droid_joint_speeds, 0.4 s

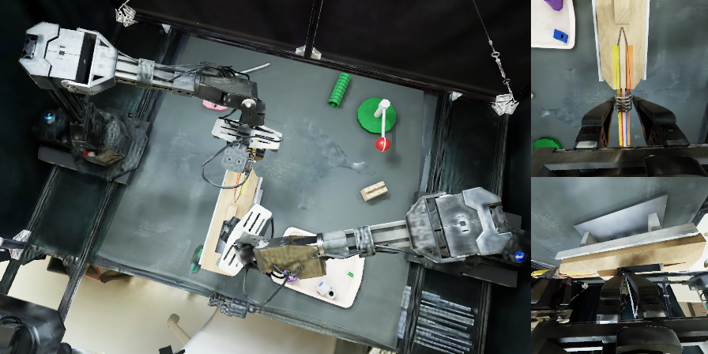R joints 23 25 -10 -27 57 -129, -140 66 139, 21 44 -87, -95 29 -9, 0. L joints 14 13 7 -17 74 106, 37 72 125, -29 0 -96, -2 100 1, 33. Camera -204 -40 936, 24 7 -97, 26 -97 0

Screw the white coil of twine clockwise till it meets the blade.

[0.00, 0.00, 0.00, 0.00, 0.00, 0.00, 1.00, 0.00, 0.00, 0.00, 0.00, 0.00, 0.00, 0.58]
